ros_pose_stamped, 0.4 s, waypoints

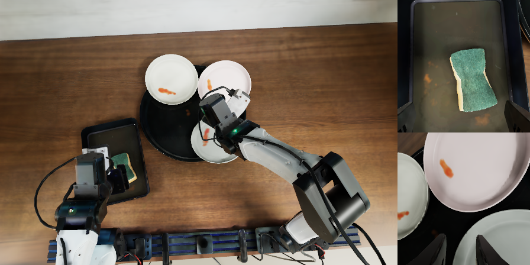R 378 -66 107, 69 2 -73, -43 -79 -43, 25. L 198 254 119, 54 7 -84, 16 -99 2, 75. Camera -4 13 929, 36 -2 -93, -5 -100 0
right_pose: {position: {x: 0.3776, y: -0.0656, z: 0.1071}, orientation: {x: -0.882, y: 0.295, z: -0.347, w: 0.125}}
right_gripper: {position: 0.0252}
left_pose: {position: {x: 0.1984, y: 0.2544, z: 0.1189}, orientation: {x: -0.955, y: -0.078, z: -0.286, w: 0.015}}
left_gripper: {position: 0.0749}

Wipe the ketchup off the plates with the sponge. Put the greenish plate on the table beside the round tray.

right_pose: {position: {x: 0.4135, y: -0.0144, z: 0.1016}, orientation: {x: -0.868, y: 0.385, z: -0.252, w: 0.188}}
right_gripper: {position: 0.0242}
left_pose: {position: {x: 0.2016, y: 0.2563, z: 0.1203}, orientation: {x: -0.970, y: -0.092, z: -0.226, w: 0.021}}
left_gripper: {position: 0.0739}
